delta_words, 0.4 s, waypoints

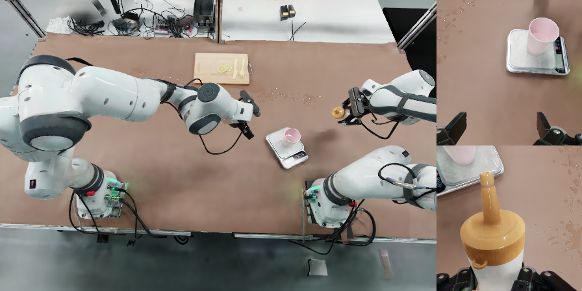R 599 880 551, -30 94 14, -5 -16 99, 43. L 136 832 459, 45 88 15, 46 -9 -88, 85. Camera 1026, 1 91 41, 100 -2 0

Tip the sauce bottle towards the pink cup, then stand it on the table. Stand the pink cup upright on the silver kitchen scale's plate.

R right 62 up 12 away 30 tipaway 4 cw 18 tipleft 25 close 40 L right 0 tipaway 0 close 1
